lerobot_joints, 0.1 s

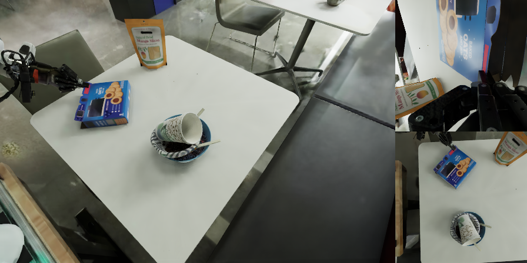R joints 32 38 23 -116 -80 104 61, 466 311 51, 63 -57 -53, -40 35 -85, 3. Camera 303 -394 568, 43 36 -83, 63 -77 -1
{"j1.pos": 32.3, "j2.pos": 38.1, "j3.pos": 23.1, "j4.pos": -116.2, "j5.pos": -79.8, "j6.pos": 104.5, "j7.pos": 61.3, "grip.pos": 3}

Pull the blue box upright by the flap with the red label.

{"j1.pos": 30.2, "j2.pos": 35.3, "j3.pos": 24.2, "j4.pos": -117.3, "j5.pos": -77.4, "j6.pos": 106.7, "j7.pos": 60.6, "grip.pos": 0}
